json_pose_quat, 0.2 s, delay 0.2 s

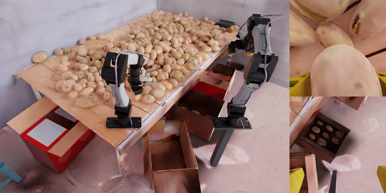R 269 -360 750, 44 -2 -90, -1 -100 2, 94. L 205 250 531, 8 3 -100, -93 -37 -8, 66. Camera -747 198 1325, 75 -1 -66, -1 -100 0
{"right": {"position": [0.269, -0.360, 0.750], "rotation": [0.010, 0.974, -0.002, 0.228], "gripper": 0.094}, "left": {"position": [0.205, 0.250, 0.531], "rotation": [0.033, -0.826, 0.562, -0.023], "gripper": 0.066}}

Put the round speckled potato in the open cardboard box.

{"left": {"position": [0.149, 0.204, 0.554], "rotation": [0.027, -0.855, 0.518, -0.010], "gripper": 0.025}}
